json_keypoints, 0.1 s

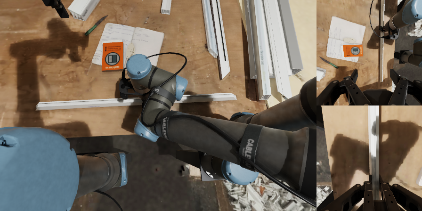R 321 28 41, 1 0 -100, 100 1 1, 18. L 487 226 402, -14 -1 -99, -99 -1 14, 87. Camera 82 0 728, 28 -5 -96, -6 -100 3
{"right": {"points": [319.6, 27.9, 161.2, 302.0, 27.9, 41.0, 340.0, 28.1, 41.5]}, "left": {"points": [504.2, 227.2, 520.6, 434.4, 225.6, 409.3, 540.4, 226.2, 394.3]}}

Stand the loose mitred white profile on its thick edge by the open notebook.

{"right": {"points": [319.1, 28.3, 161.1, 309.3, 27.9, 41.1, 329.4, 28.0, 41.1]}, "left": {"points": [504.4, 226.9, 520.4, 434.5, 225.4, 409.2, 540.7, 226.0, 394.1]}}
